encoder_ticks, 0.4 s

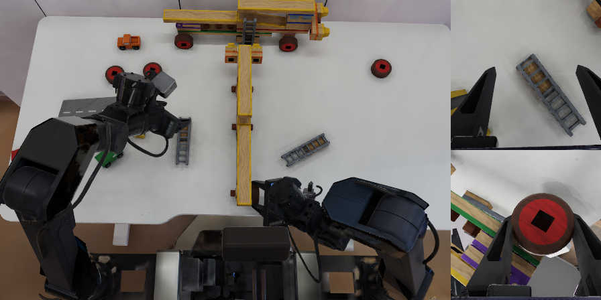R joints 58 119 -15 -58 -4 138, 197 -40 39, 43 54 -72, -86 1 -50, 51. L joints -19 113 -49 -14 -16 10, 377 151 104, 47 -46 -76, -61 -79 10, 75. Camera -1 33 954, 32 0 -95, 0 -100 0
2704,3399,1872,1393,2001,3615,51,1831,3337,1491,1884,1866,2164,75

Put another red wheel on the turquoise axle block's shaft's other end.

2704,3399,1872,1393,2001,3615,10,1844,3396,1355,1953,2003,2043,76
